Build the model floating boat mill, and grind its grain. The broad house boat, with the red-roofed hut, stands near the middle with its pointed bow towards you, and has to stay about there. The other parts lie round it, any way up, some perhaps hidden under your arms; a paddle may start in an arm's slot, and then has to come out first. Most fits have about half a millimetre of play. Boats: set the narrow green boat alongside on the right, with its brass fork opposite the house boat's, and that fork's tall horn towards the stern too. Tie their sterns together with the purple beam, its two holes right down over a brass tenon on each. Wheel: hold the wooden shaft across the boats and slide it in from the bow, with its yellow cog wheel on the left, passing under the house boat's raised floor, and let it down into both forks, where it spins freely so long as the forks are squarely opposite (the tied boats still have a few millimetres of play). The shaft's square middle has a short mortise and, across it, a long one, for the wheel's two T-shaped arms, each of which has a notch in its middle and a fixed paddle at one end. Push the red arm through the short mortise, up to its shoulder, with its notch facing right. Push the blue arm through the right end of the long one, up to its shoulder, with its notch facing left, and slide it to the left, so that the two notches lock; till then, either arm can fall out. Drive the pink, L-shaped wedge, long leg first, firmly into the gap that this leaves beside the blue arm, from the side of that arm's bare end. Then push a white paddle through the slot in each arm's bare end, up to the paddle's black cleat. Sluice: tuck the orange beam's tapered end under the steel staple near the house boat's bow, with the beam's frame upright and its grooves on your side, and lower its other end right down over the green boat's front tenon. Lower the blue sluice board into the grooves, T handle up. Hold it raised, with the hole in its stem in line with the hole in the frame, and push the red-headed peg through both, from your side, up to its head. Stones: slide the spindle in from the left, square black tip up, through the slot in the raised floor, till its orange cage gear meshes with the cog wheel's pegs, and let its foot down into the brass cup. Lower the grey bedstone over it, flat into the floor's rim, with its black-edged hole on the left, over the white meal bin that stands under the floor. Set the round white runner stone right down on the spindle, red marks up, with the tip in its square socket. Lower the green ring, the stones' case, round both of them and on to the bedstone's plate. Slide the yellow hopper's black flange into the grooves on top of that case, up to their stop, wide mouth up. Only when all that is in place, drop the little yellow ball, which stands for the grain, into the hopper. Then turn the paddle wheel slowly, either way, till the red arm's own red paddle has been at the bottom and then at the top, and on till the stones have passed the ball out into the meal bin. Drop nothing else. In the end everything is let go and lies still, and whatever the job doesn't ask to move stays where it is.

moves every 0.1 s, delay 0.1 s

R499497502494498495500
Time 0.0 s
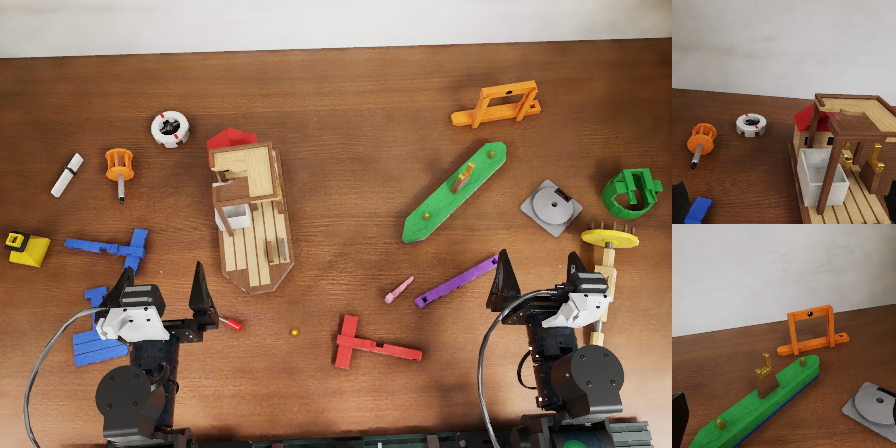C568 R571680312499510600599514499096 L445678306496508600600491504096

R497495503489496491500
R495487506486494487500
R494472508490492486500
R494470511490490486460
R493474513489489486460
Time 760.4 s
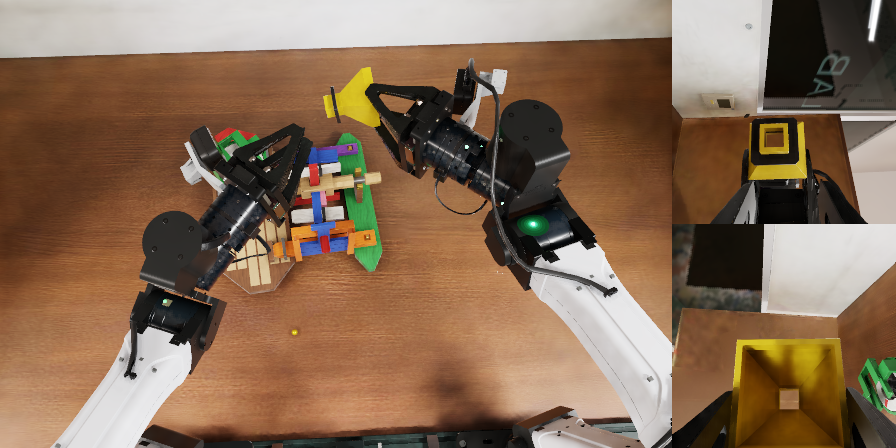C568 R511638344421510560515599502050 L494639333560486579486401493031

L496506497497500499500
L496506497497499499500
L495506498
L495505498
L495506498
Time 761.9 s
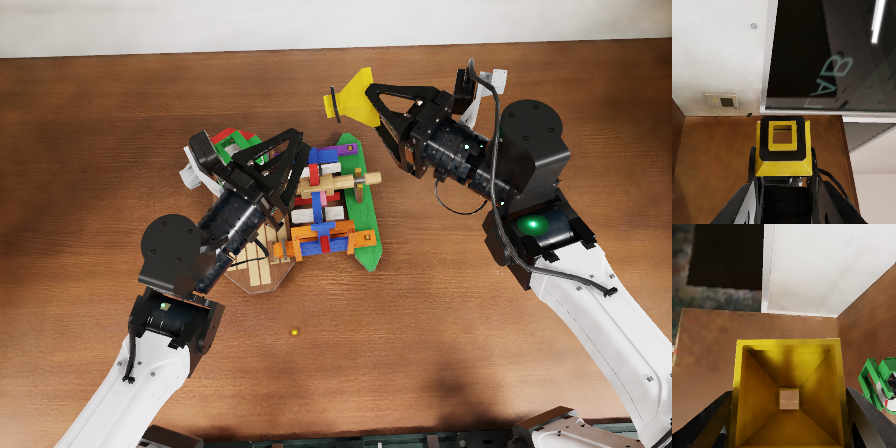C568 R511638344421510560515599502050 L493640332560487579486401495031

L498502500
L498502500
L498502500
L498502500
L498501500
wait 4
L491503501501497507500
L482506502501494513500
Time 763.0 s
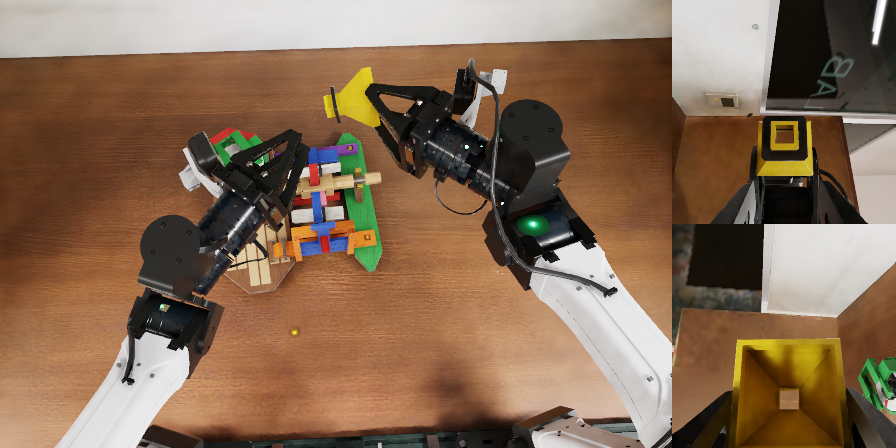C568 R511638344421510560515599502050 L492641332560489579486401497031

L477508502504493519500
L476509501507493522500
L477516500507494524500
L477524498506495525500
R491505497503500493490 L477532497504496525500
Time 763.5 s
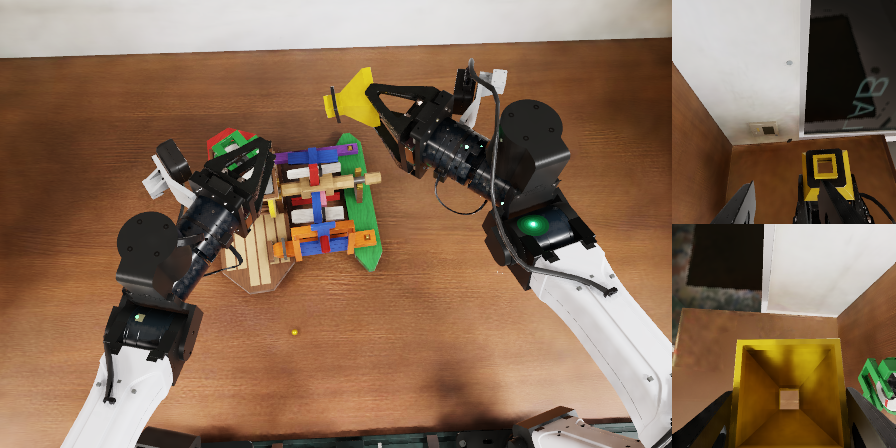C568 R511638344421510560515599502050 L480649333550504587511401497031

R482509494506500486490 L478534496504497525500
R485506495507501487490 L487522497504499519500
R487500498512502486490 L487523495503500519500
R488500499513502483490 L484526494502500521500
R490500499511502485490 L487522494502500517500
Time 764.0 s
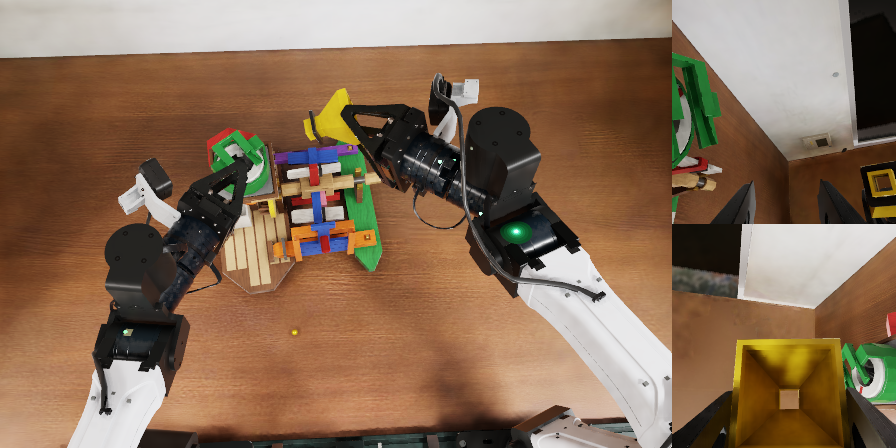C568 R504644339421520557529596506050 L472660332543514589533406499031

R491499499513502485490 L487523493502501518500
R490502497513502483490 L484527492501501520500
R492502498511501485490 L487523493500501518500
R493500497512500484490 L487525492500502519500
R493501497512500483490 L485526490501502520500
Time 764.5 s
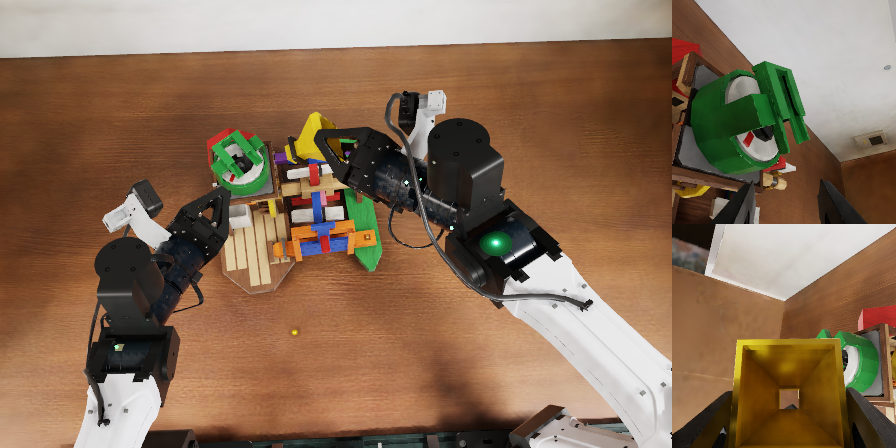C568 R499648335424530557547587517050 L464672329536525590552415503031

R493500497511500485490 L487524491500502517500
R493500496512499484490 L495513494501503512500
R493502494513499481490 L501503498502504507500
R491504491514497479490 L503500499502503504500
R492504491515496478490 L502501500501503503500
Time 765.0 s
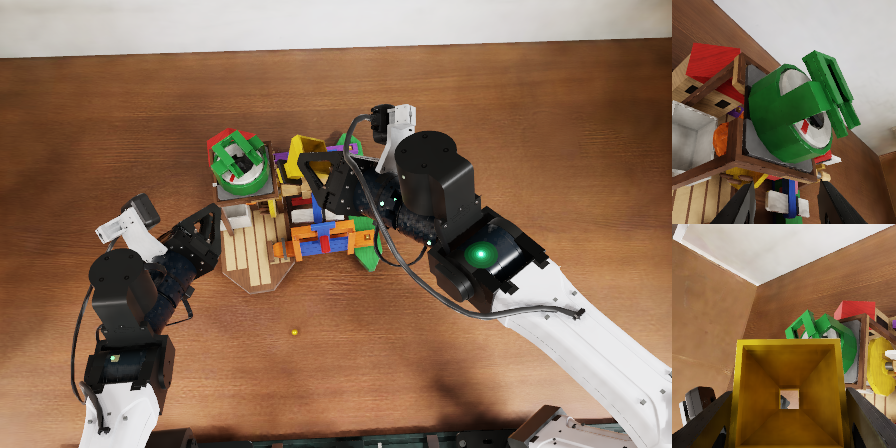C568 R494652330428541557564572528050 L460678326532531590564423503031

R493504496515496477490 L502501500501502502500
R492504500514496477490 L502500500501502502500
R491504505513495476490 L503500500
R490506508512495476490 L503500500
R488506510512494476490 L503500500
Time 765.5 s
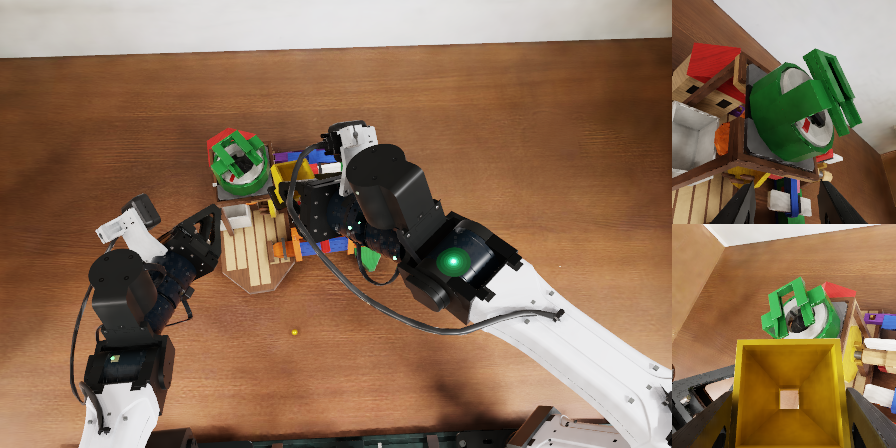C568 R489658325438556555579543544050 L460678326532531590564424503031

R488506510512493477490 L502500500
R489507510511492477490 L503499500
R490507509510492477490 L503499500
R489506510510492479490 L502499500
R489504511509493483490 L502500500
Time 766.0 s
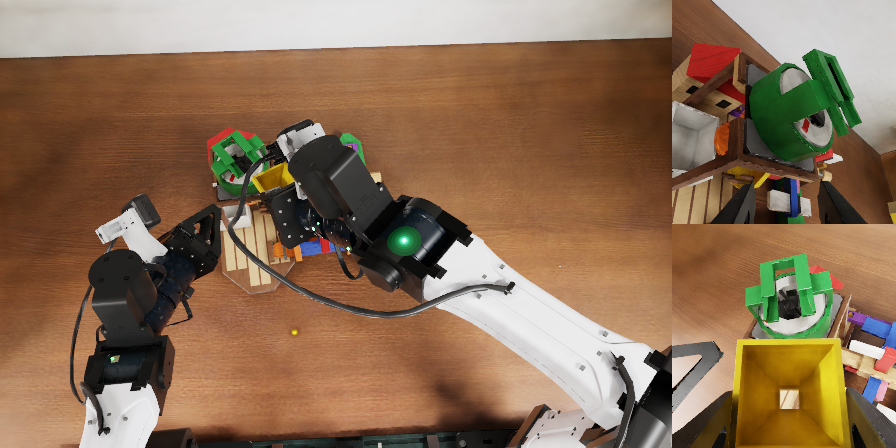C568 R484664327450569553581514557050 L460678326532531590564424503031

R493501510507496488490 L503500500
R495498511506498492490 L503500500
R496496512504500496490 L502500500
R495496512503500497490 L502500500
R496498511502501497490 L503500500
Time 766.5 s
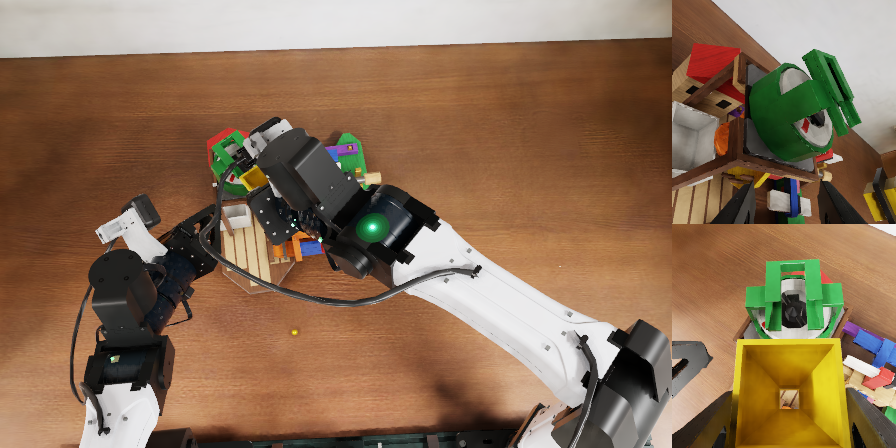C568 R480665329454571554578503562050 L460678326532531590565424503031

R496499512502501498490 L503500500
R497499512502501498490 L502500500
R499498511 L502500500
R501497509 L503500500
R502496507 L503500500
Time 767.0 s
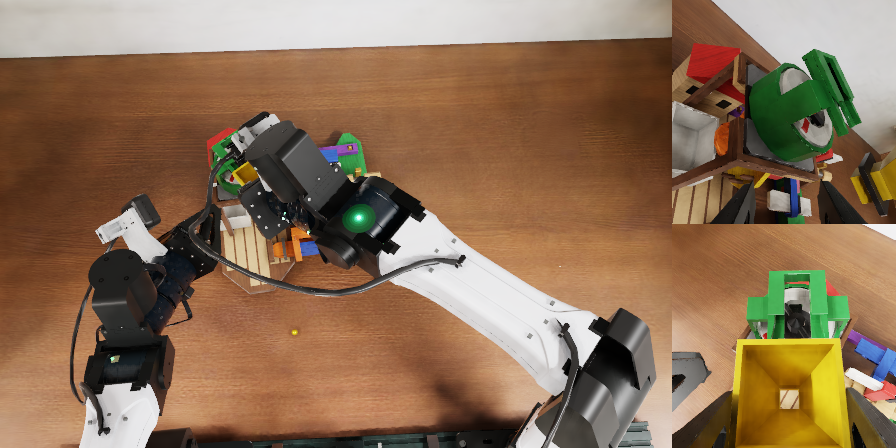C568 R478665331455571554577501563050 L460678326532531590565424503031

R503497507 L502500500
R503497507 L502500500
R503498507 L503500500
R503498507 L503500500
R503498507 L502500500
R503498507 L502500500
R503498507 L503500500
R503498506 L503500500
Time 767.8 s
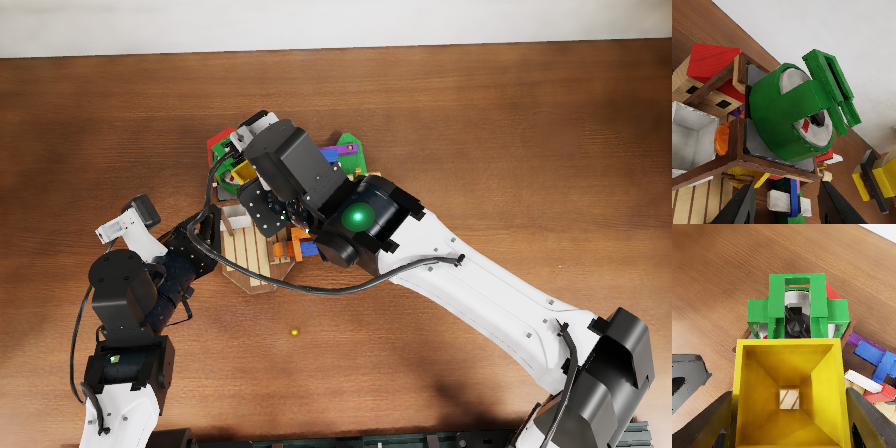C568 R478665332455571554577501563050 L460678326532531590565424503031

R502499504 L502500500
R502499502 L502500500
R502500502 L503500500
R501500502 L503500500
L502500500
R501500502 L503500500
R501500502 L503500500
R501499501 L502500500
L502500500
L503500500
L503500500
L502500500
L502500500
L503500500
L503500500
R499500504 L503500500
R497501507 L503500500
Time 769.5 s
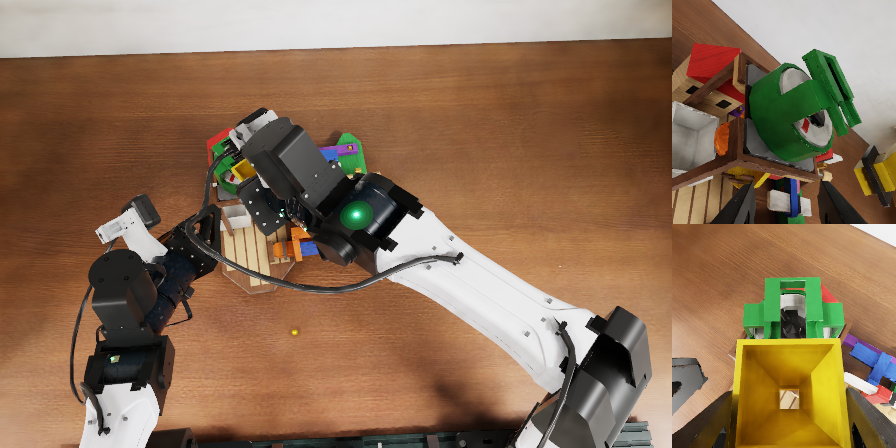C568 R478664332456571555578500563050 L460678326532531590565424503031

R496502509 L502500500
R496503509 L502500500
R496502508 L502500500
R495502507 L502500500
R496501505 L502500500
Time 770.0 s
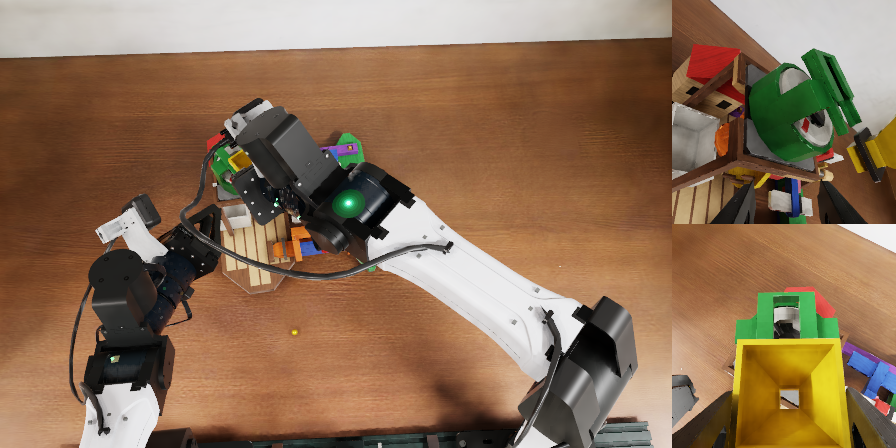C568 R477665336457571556579500562050 L460678326532531590565424502031

R497502503 L502500500
R498502501 L502500500
L502500500
hold
hold
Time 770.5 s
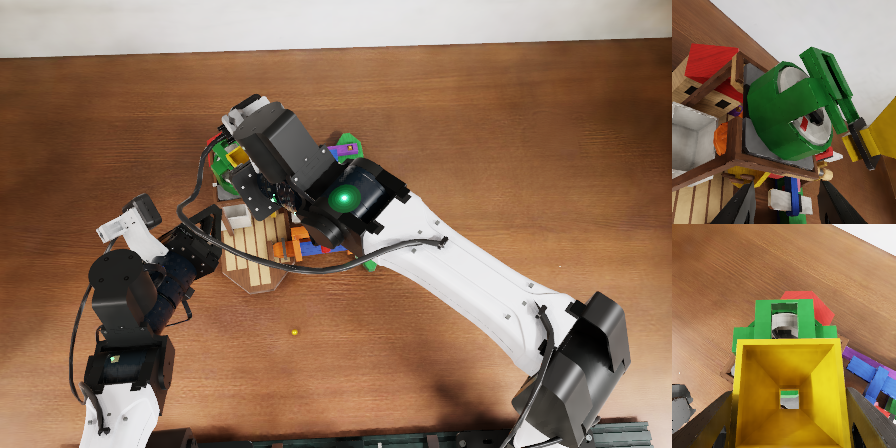C568 R476665337457571556579499562050 L460678326533530589566425502031

hold
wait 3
R498500500499499501490
R496501500498498501490
R496501500
R498501499
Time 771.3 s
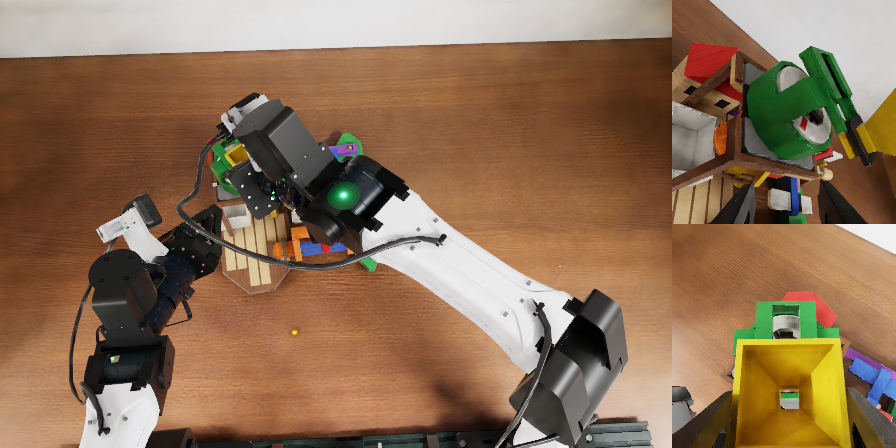C568 R475665338456571555578500563050 L460678326533530589566425501031

hold
hold
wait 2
R500500501
hold
R498500503
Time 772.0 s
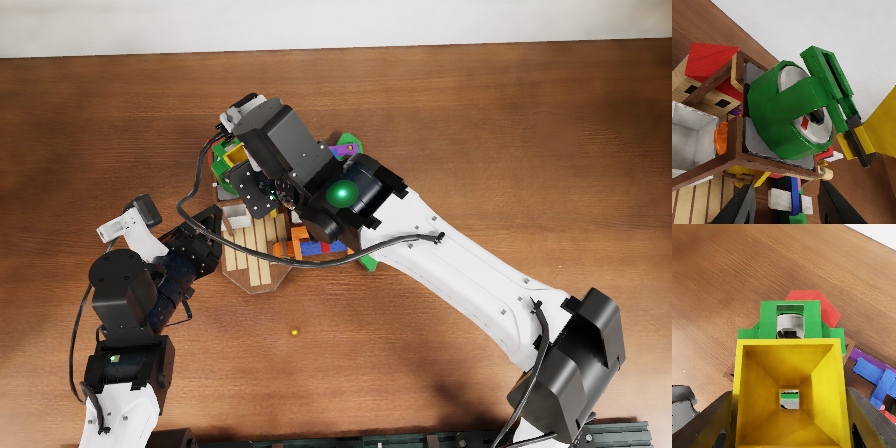C568 R475665338455572554577501563050 L460678326533531589566425502031

R497501504
R495502505
R496502505
R495502505
R495502505
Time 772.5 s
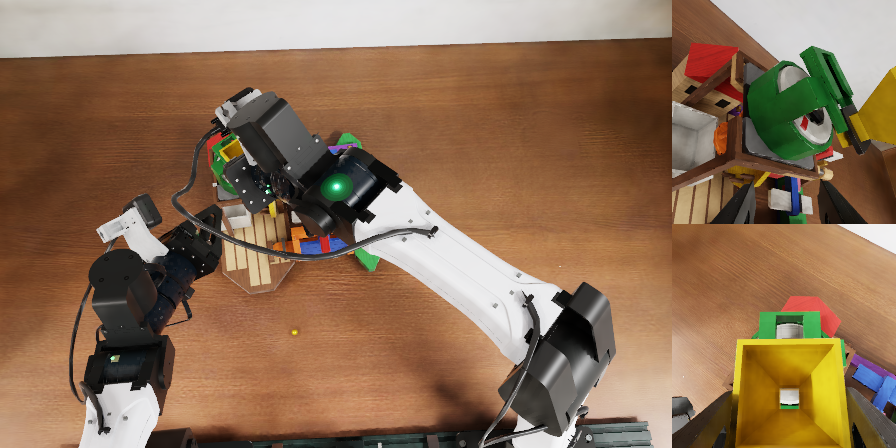C568 R473665340455572554577501563050 L460678326533531589566425502031

R497501504
R499501502
hold
hold
hold
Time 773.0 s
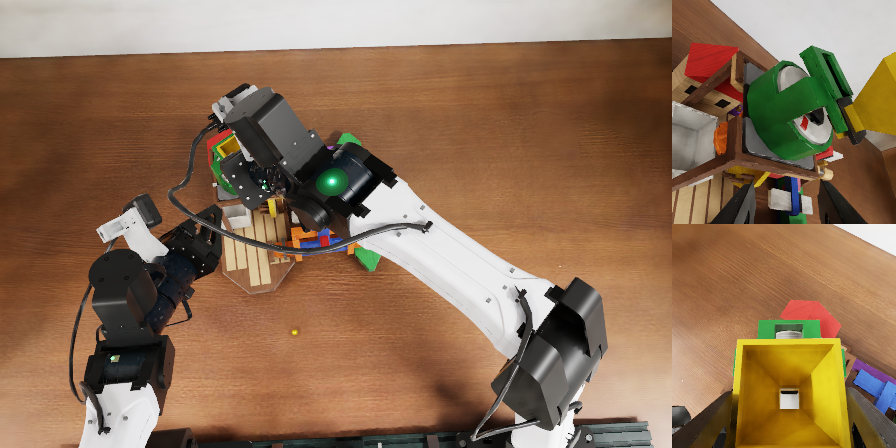C568 R473666341455572553577501563050 L460678326533531589566425502031

hold
R498502499
R497502499500500501490
R496502502
R495501504
R493501506
R493501507
R495501505
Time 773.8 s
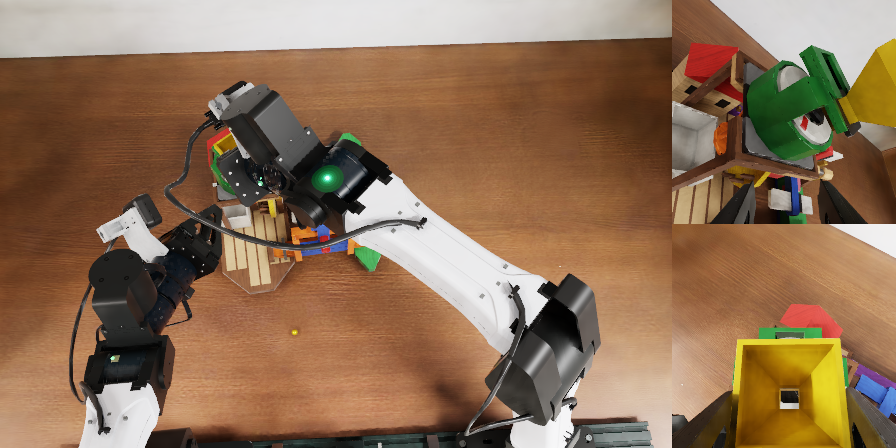C568 R471666342455571554577501563050 L460678326533531589566425502031

R496501505
R495501505
R496501504
R497501502
hold
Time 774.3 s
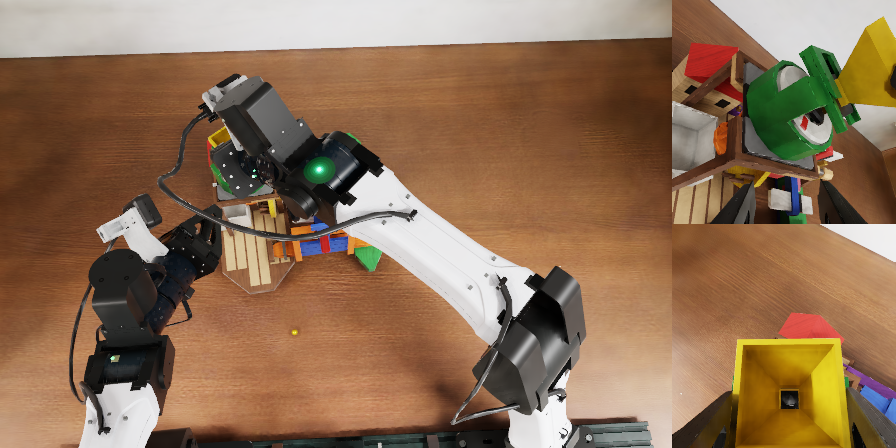C568 R469666344455571554577502563050 L460678326533531589566425502031

hold
hold
hold
R497501501500501500490
R495501503
R495501503
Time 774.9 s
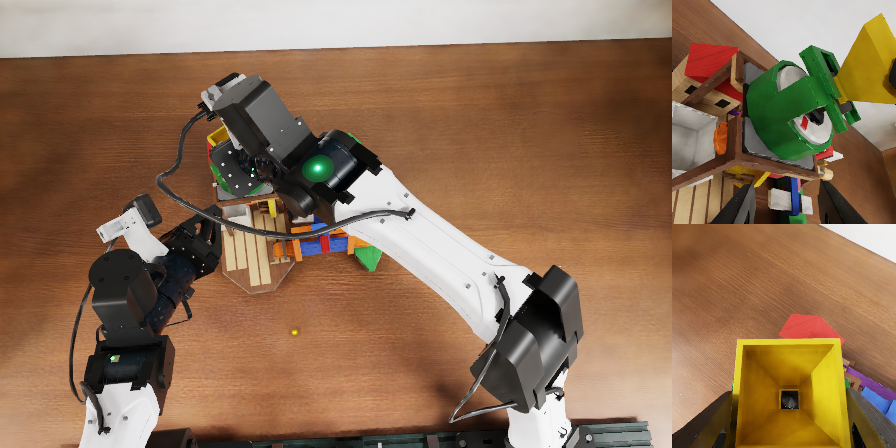C568 R469666345455571554578502563050 L460678326533531589566425502031

R496501504
R496501505
R496501504
R497501504
R498501502
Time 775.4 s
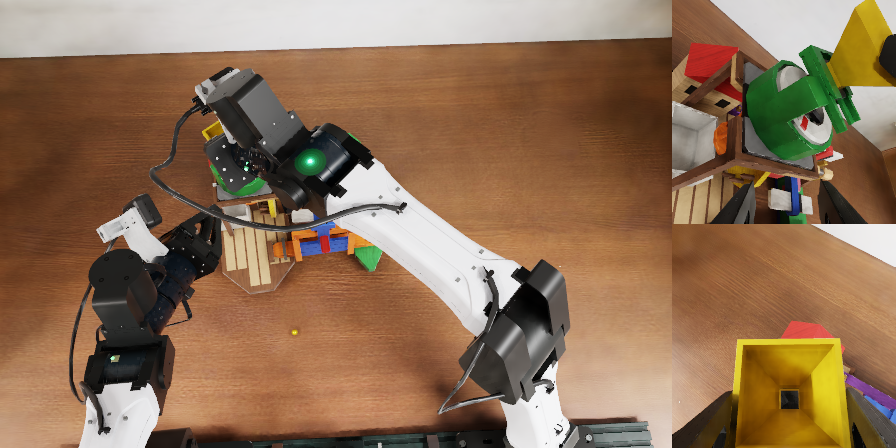C568 R467666347455571554578501563050 L460678326533531589566425502031

R498501502
hold
hold
hold
hold
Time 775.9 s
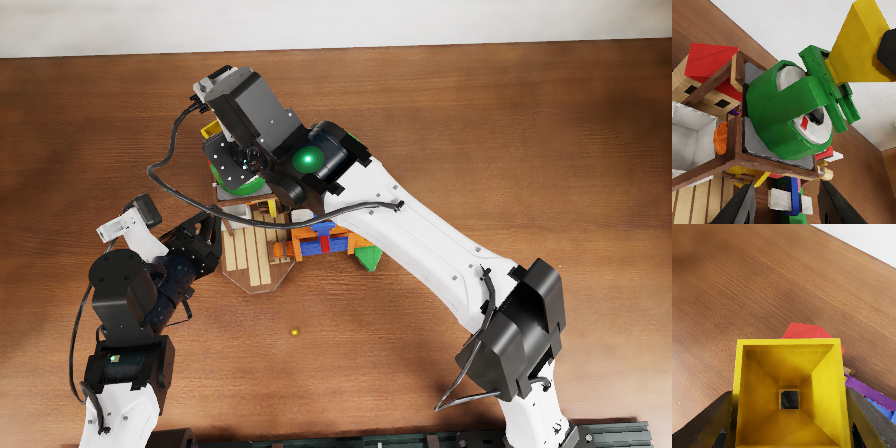C568 R467666347455571554578501563050 L460678326533531589566425502031

R499501501500501500522
R499501500500501500522
R499501500500500500519
hold
hold
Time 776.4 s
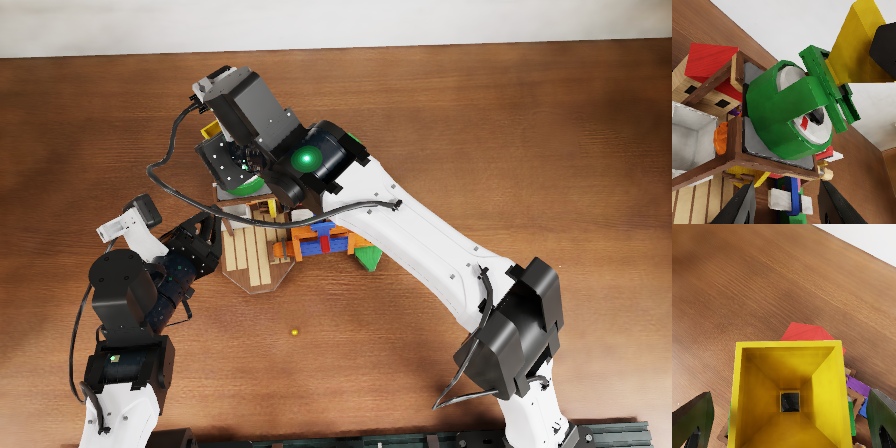C568 R466666347455571553577502563072 L460678326533531589566425502031

hold
R501499499
R501499498500499500500
R501499498
R501499498
R501499498
R501499499
R501499499
R501499498
R501498498
R501499499
R501499499
R501499499
R501498499
R501499499
R501499499
R501499499
R501499499
R501499499
R501499499
hold
R501499499
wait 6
R503490496 L513507497493503502500
R505481492 L527513493486505504500
R511473491498500501500 L533513489484507507500
R515462493499500503500 L530508488486506510500
R525465492494499505500 L525508485487505512500
